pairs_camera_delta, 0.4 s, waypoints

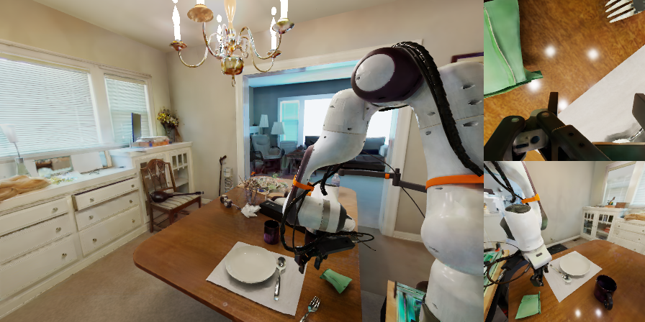R 257 414 744, -9 97 22, -93 -1 -37, 70. Camera 627, -1 -98 -21

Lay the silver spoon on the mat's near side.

position x=-111 y=+4 z=-10 rotation rx=-1.7 ry=+34.6 rz=+11.7 grip=-43
